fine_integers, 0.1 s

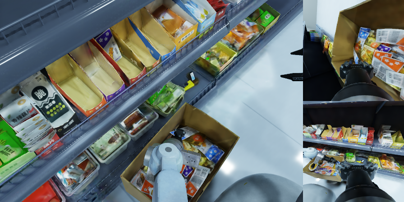R 297 -340 612, 79 19 -59, 24 -97 0, 103. L 436 -71 297, 27 -62 -74, -36 65 -67, 25. Camera 228 291 1179, 38 -37 -85, -69 -72 0
29740,-33978,61212,-26870,-3331,-13719,10340,43554,-7096,29652,-6673,27392,-10776,2517

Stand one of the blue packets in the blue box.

29740,-33978,61212,-26870,-3331,-13719,10340,43554,-7096,29652,-6655,27385,-10795,1217
